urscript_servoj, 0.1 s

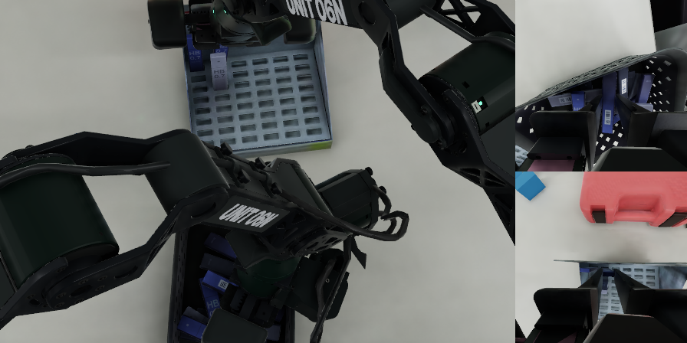R joints 32 151 111 -22 6 26, 490 11 114, 42 16 -89, 14 -98 -11, 17. L joints -62 147 82 -35 1 53, 178 -19 42, -8 12 -99, -91 40 12, 18. Camera -13 -13 838, 40 -2 -92, -2 -100 1
servoj([0.5568, 2.6431, 1.9319, -0.3885, 0.1126, 0.4573]) # right
rq_move(199) # right
servoj([-1.0754, 2.5690, 1.4351, -0.6056, 0.0197, 0.9329]) # left
rq_move(199) # left

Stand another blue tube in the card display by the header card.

servoj([0.5731, 2.6953, 2.0410, -0.4767, 0.1488, 0.4593]) # right
rq_move(255) # right
rq_move(255) # left
